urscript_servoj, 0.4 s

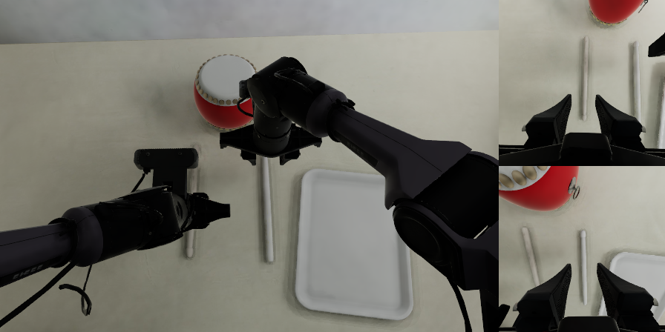R joints 31 127 -103 -1 64 37, 366 -19 86, 9 2 -100, 4 -100 -1, 43. L joints -49 93 -45 36 35 -77, 266 123 82, 43 2 -90, 5 -100 0, 43. Camera 17 6 706, 47 1 -88, 2 -100 0
servoj([0.5410, 2.2164, -1.7956, -0.0104, 1.1223, 0.6394]) # right
rq_move(144) # right
servoj([-0.8632, 1.6158, -0.7904, 0.6225, 0.6130, -1.3359]) # left
rq_move(145) # left

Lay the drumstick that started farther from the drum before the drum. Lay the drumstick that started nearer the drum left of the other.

servoj([0.5461, 2.2199, -1.7943, -0.0232, 1.1288, 0.6470]) # right
rq_move(143) # right
servoj([-0.8704, 1.6181, -0.7873, 0.6152, 0.6115, -1.3261]) # left
rq_move(144) # left
